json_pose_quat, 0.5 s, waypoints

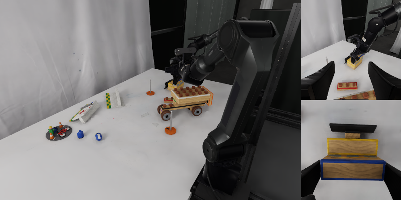R 407 -273 72, 33 -1 -95, -5 -100 -1, 99. L 289 -30 242, 57 -80 -16, -81 -58 2, 62. Camera -47 715 497, 50 -73 -47, -83 -56 0
{"right": {"position": [0.407, -0.273, 0.072], "rotation": [0.000, 0.986, -0.025, 0.165], "gripper": 0.099}, "left": {"position": [0.289, -0.030, 0.242], "rotation": [0.301, 0.681, -0.343, 0.573], "gripper": 0.062}}

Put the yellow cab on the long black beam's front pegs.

{"right": {"position": [0.410, -0.274, 0.055], "rotation": [0.003, 0.986, -0.028, 0.166], "gripper": 0.100}, "left": {"position": [0.289, -0.030, 0.243], "rotation": [0.298, 0.682, -0.344, 0.572], "gripper": 0.063}}
